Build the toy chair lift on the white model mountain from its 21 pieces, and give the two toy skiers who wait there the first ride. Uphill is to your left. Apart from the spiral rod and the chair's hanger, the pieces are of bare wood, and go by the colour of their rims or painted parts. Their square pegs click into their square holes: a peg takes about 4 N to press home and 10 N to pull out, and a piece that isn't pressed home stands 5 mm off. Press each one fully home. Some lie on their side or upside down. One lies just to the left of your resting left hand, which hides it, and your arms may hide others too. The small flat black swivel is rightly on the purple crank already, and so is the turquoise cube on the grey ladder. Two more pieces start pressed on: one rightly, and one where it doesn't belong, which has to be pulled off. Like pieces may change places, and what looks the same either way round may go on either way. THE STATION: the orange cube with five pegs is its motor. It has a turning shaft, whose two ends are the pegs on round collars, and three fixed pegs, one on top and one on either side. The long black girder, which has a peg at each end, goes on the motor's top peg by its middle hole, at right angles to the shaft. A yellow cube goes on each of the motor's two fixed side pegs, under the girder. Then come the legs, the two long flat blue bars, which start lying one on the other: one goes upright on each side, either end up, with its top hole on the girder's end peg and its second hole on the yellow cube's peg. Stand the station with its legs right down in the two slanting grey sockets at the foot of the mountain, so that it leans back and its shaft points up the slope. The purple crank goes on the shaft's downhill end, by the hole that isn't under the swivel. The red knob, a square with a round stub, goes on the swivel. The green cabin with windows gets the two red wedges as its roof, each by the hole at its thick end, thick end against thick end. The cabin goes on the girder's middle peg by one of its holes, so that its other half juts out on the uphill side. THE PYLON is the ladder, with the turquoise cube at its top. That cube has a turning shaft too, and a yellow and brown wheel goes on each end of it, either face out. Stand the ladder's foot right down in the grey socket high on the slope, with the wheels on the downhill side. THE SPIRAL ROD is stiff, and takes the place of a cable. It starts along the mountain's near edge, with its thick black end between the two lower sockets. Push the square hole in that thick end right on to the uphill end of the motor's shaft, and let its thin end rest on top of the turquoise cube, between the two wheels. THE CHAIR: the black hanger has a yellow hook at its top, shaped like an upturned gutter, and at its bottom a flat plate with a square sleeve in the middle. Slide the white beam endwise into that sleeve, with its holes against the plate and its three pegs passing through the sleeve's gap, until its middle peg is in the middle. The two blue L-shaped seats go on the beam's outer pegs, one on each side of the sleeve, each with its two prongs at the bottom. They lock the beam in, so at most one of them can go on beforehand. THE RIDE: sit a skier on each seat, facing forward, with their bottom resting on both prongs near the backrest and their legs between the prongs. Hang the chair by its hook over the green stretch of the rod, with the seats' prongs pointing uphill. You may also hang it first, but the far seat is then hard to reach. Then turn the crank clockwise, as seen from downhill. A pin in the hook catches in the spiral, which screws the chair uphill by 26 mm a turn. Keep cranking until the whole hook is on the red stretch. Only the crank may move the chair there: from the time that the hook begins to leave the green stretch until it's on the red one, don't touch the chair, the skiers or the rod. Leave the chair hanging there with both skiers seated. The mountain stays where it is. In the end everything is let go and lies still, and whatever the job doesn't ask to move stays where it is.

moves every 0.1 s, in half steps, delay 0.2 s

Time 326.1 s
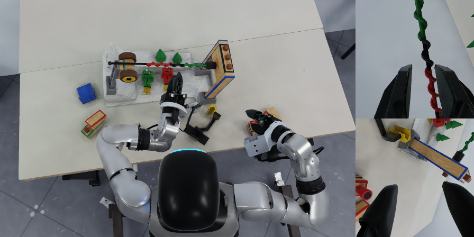C572 R552712317451562561471422555047e585707250 L499706351515502599453588505024e455702299

R520526465482540541500 L500492502
R520528471484542543500
R520534471482542543500
R517538473482542543500
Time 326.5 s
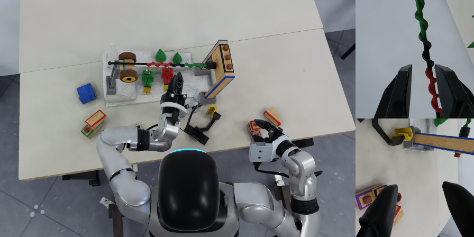C572 R556715312453557567502424565047e579711240 L499705351515501599453588506024e454703299

R515542477480540543500
R513546479480540543500 Le496514494
R513548481480540545500 Le496514494
R513550483480542545500
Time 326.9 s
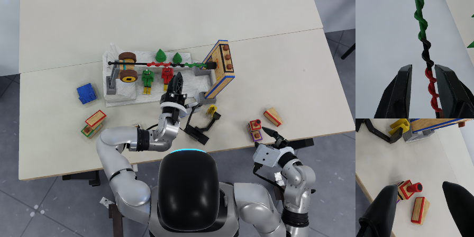C572 R560721308457551574539436566047e571715232 L499706351515502599453588506024e454704298

R513552487480542545500e467500476 L502496500
R515558489480542545500e471500480
R515560491480542545500
R514562495479542547500
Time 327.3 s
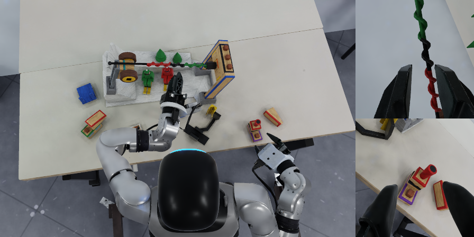C572 R563729307464549580569457557047e564717228 L499705351515501599453588506024e454705298

R512562497479542547500
R510564503480542545500
R510568507480542545500
R504548502484526529500
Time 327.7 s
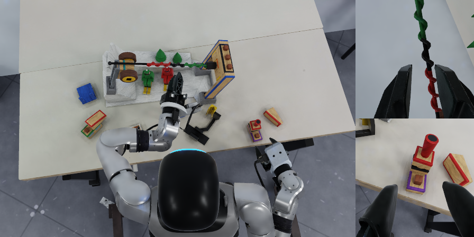C572 R567739307473548583591484539047e559719228 L499706351515501599453588506024e454705298

R498526496489510515500
R492508492496500504500
R492504494
R490502493
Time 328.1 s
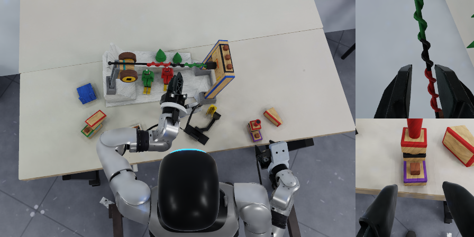C572 R569746308478550583597501526047e557723231 L499706351515501599453588506024e454705298

R492502494
R492500496
R496498498
hold
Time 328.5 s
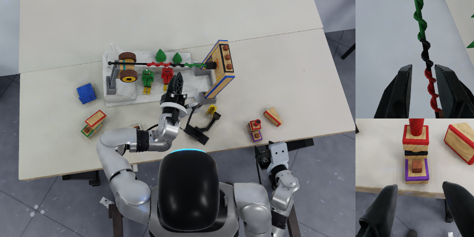C572 R568746308477551583597502526047e557722231 L499706351515501599453588506024e454705298

hold
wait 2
R497512514
R495520524
R497522522
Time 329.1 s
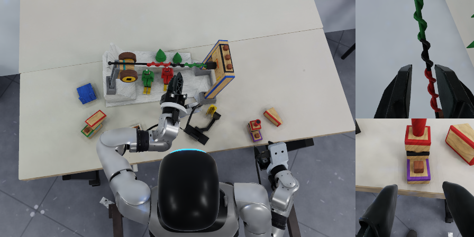C572 R568746308477551583596502526047e557722231 L499706351515501599453588506024e454705298

R497518520
R499516518
R499516520
R499514518
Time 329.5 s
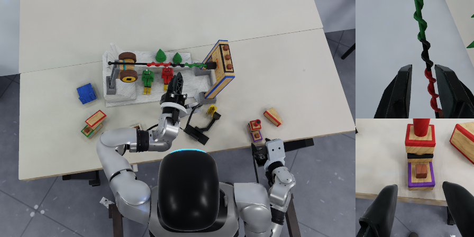C572 R567749311476550583596502526047e557724233 L499706351515501599453588506024e454705298

R499510512
R499508512
R499510512
R497510516
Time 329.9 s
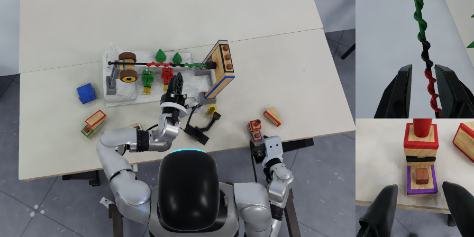C572 R566751314476551583596502526047e557725235 L499706351515501599453588506024e454705298

R499510512
R500506508
R502504504
hold
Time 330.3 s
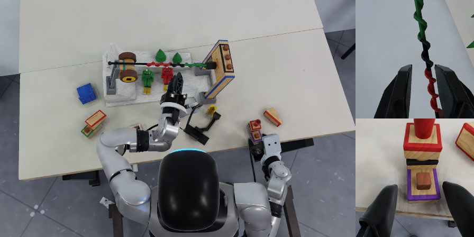C572 R565752315476551583596502526047e558726237 L499706351515501599453588506024e454705298

hold
R502500502500498498469
R502500502500498498469
R500500502500498500481
